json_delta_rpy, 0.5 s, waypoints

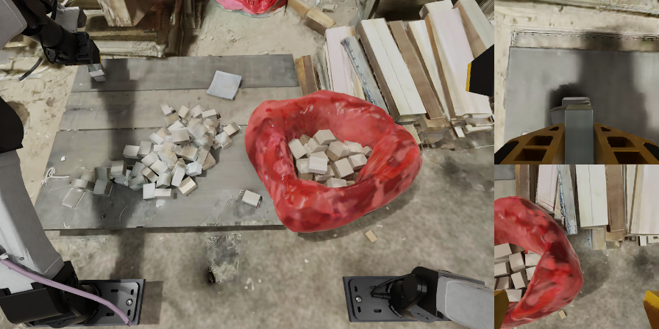R 276 -352 307, 49 1 -87, 1 -100 -1, 94. L 573 408 66, 45 2 -89, 8 -100 1, 16. Camera 52 0 548, 40 -1 -91, -1 -100 1

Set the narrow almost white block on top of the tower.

{"right": {"position": {"x": 0.1, "y": 0.0, "z": 0.3}, "rotation": {"roll": 0.0, "pitch": -0.1, "yaw": 0.0}}, "left": {"position": {"x": 0.2, "y": 3.8, "z": -4.0}, "rotation": {"roll": 0.8, "pitch": 0.4, "yaw": 1.0}, "grip": 0.00}}
